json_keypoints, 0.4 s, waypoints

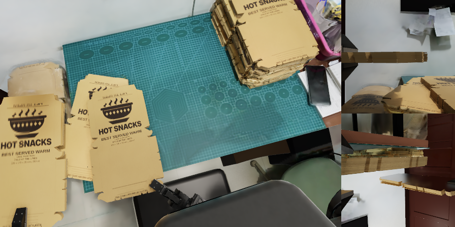R 152 97 45, 74 66 14, -10 -10 99, 54. L 167 463 135, 99 -14 3, 3 0 -100, 13. Camera 159 39 814, 26 -7 -96, -25 -97 0
{"right": {"points": [63.4, 17.6, 28.9, 155.3, 100.7, 8.6, 148.1, 93.7, 81.8]}, "left": {"points": [47.9, 479.9, 131.1, 167.2, 463.1, 117.9, 166.2, 463.2, 151.3]}}

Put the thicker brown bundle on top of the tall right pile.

{"right": {"points": [99.7, 48.4, 27.1, 195.2, 127.3, 6.3, 187.6, 121.2, 79.4]}, "left": {"points": [47.8, 480.1, 131.0, 166.8, 463.2, 124.4, 166.3, 463.3, 144.4]}}
